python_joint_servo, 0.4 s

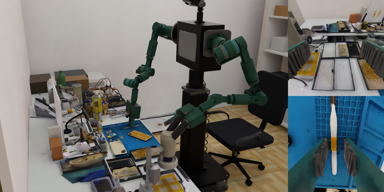R joints -68 98 68 -64 -3 80 33, 391 -99 19, 14 2 -99, 10 -100 -1, 25. L joints 116 97 -92 -121 27 29 -24, 361 479 267, 93 2 -38, 1 -100 -1, 80. Camera 937 1680 915, -32 -88 -34, -94 34 0
right.servo_j([-1.187, 1.715, 1.194, -1.118, -0.049, 1.397, 0.582])
right.gripper.move(0.025)
left.servo_j([2.021, 1.697, -1.602, -2.108, 0.472, 0.500, -0.411])
left.gripper.move(0.080)

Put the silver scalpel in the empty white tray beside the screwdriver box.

right.servo_j([-1.184, 1.717, 1.194, -1.111, -0.050, 1.394, 0.583])
right.gripper.move(0.000)
